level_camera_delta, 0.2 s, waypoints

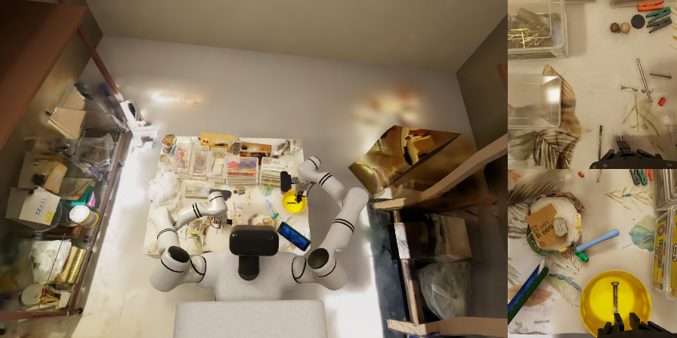R 237 1263 499, 0 100 0, 0 0 100, 17. L -117 1338 379, 0 100 0, 99 0 -10, 1. Camera 1365, 2 89 46, 100 -2 0

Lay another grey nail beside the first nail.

R500500500500500500501 L500509499500502500499
